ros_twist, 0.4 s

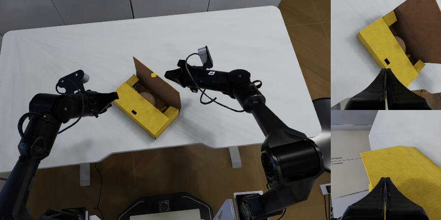R 411 -55 167, 42 81 -41, -19 -36 -91, 0. L 314 135 198, 38 -31 -87, 12 -92 38, 0. Camera 31 -22 854, 36 -2 -93, -7 -100 -1

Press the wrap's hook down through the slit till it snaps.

right_twist: {linear: {x: -0.020, y: 0.082, z: 0.048}, angular: {x: 0.01, y: 0.01, z: 0.00}}
right_gripper: {position: 0.000}
left_twist: {linear: {x: 0.000, y: 0.000, z: 0.000}, angular: {x: 0.00, y: 0.00, z: 0.00}}
left_gripper: {position: 0.000}
